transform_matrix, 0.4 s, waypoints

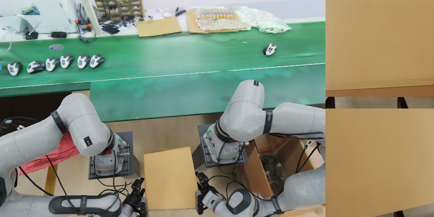R -201 -160 -108, 65 31 -69, 72 2 69, 72. L -204 143 -105, 63 -40 -67, -72 1 -69, 72. Camera -259 38 965, 43 -4 -90, -9 -100 0
right matrix: -0.224 0.723 0.653 -0.201 0.952 0.019 0.305 -0.160 0.208 0.691 -0.693 -0.108; gripper: 0.072
left matrix: -0.283 -0.721 0.633 -0.204 -0.919 0.014 -0.395 0.143 0.276 -0.693 -0.666 -0.105; gripper: 0.072

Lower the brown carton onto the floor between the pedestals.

right matrix: -0.289 0.714 0.638 -0.204 0.914 0.009 0.405 -0.109 0.284 0.700 -0.655 -0.160; gripper: 0.071
left matrix: -0.327 -0.716 0.616 -0.202 -0.893 0.020 -0.450 0.098 0.311 -0.697 -0.646 -0.163
